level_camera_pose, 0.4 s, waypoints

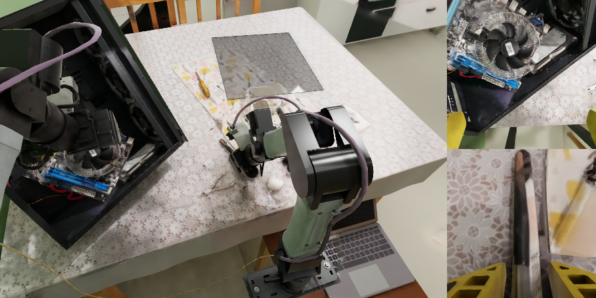R 48 705 519, -33 83 45, 81 1 58, 33. L -264 404 335, -13 87 47, 95 -2 30, 94. Camera 719, 0 78 62, 100 1 0
R512676380467583545581501558033 L434601334487587547595498530094

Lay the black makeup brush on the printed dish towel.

R512676380467583545581500558025
